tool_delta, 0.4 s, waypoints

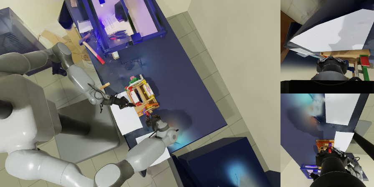R 56 1188 162, -24 86 44, -88 0 -47, 16. L -34 1315 245, 86 49 -15, 8 15 98, 0. Camera 1344, 0 97 25, 100 0 0

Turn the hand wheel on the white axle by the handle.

R509504515500500500484 L506500500500502500500
